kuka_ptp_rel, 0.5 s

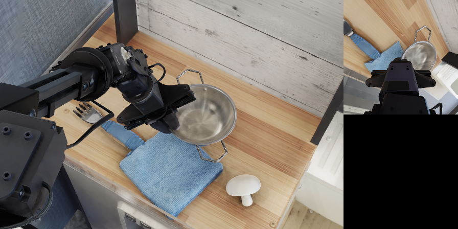R joints 17 1 38 -32 38 -7, 286 34 64, 26 -26 -93, 69 -63 36, 6. Camera 14 -140 616, 44 27 -86, 53 -85 0

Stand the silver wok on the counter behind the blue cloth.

PTP_REL {A1 -6.01, A2 10.26, A3 -7.18, A4 2.74, A5 -9.17, A6 -19.78}
GRIP(0.0)
